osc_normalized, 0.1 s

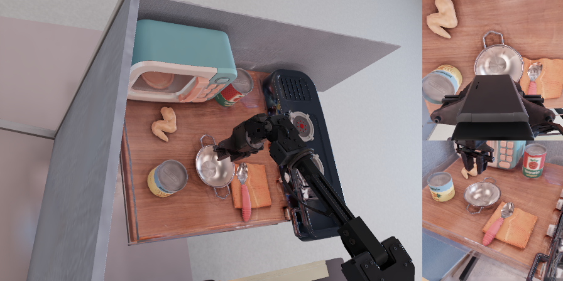R 331 73 107, -1 -2 -100, -4 -100 2, 27. Camera 136 502 742, 29 -51 -81, -14 -86 49

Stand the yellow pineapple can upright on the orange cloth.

[-0.033, 0.094, -0.033, -0.004, -0.004, 0.013, 0.07]
